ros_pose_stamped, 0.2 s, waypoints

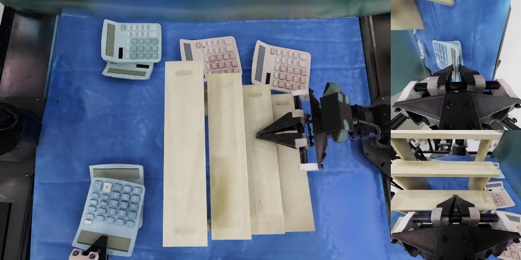R -17 -116 129, -2 92 -40, 100 3 1, 0. L -243 220 68, 71 -10 -70, -69 13 -72, 16. Camera -142 5 680, 24 4 -97, 1 -100 -4
right_pose: {position: {x: -0.0172, y: -0.1157, z: 0.1292}, orientation: {x: -0.581, y: -0.602, z: -0.384, w: 0.389}}
right_gripper: {position: 0.0000}
left_pose: {position: {x: -0.2434, y: 0.2200, z: 0.0680}, orientation: {x: -0.594, y: 0.704, z: -0.289, w: 0.260}}
left_gripper: {position: 0.0158}

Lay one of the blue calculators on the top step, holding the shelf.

right_pose: {position: {x: -0.0191, y: -0.1177, z: 0.1252}, orientation: {x: -0.581, y: -0.605, z: -0.381, w: 0.388}}
left_pose: {position: {x: -0.2335, y: 0.2301, z: 0.1280}, orientation: {x: -0.528, y: 0.754, z: -0.310, w: 0.238}}
left_gripper: {position: 0.0000}
